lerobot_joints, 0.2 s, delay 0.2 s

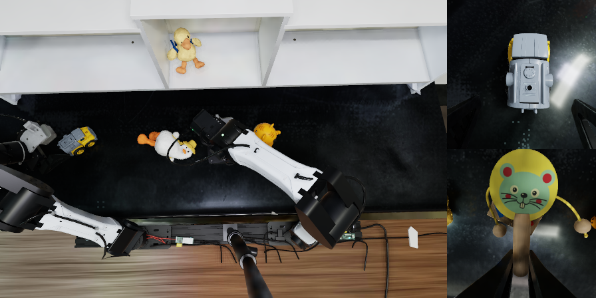R joints 46 100 70 -55 5 41, 241 -24 69, 12 0 -99, 8 -100 1, 14. L joints 56 121 94 -77 35 113, 278 486 72, 36 -48 -80, -80 -60 0, 91. Camera 53 -1 870, 25 -2 -97, -3 -100 2
{"right_j1.pos": 46.5, "right_j2.pos": 100.0, "right_j3.pos": 70.4, "right_j4.pos": -55.4, "right_j5.pos": 5.4, "right_j6.pos": 40.7, "right_grip.pos": 15, "left_j1.pos": 56.3, "left_j2.pos": 121.3, "left_j3.pos": 94.4, "left_j4.pos": -76.8, "left_j5.pos": 35.0, "left_j6.pos": 113.1, "left_grip.pos": 99}

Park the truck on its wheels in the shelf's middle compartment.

{"right_j1.pos": 46.6, "right_j2.pos": 100.1, "right_j3.pos": 69.0, "right_j4.pos": -53.9, "right_j5.pos": 5.7, "right_j6.pos": 40.8, "right_grip.pos": 50, "left_j1.pos": 50.5, "left_j2.pos": 119.8, "left_j3.pos": 83.6, "left_j4.pos": -63.4, "left_j5.pos": 35.9, "left_j6.pos": 106.0, "left_grip.pos": 100}
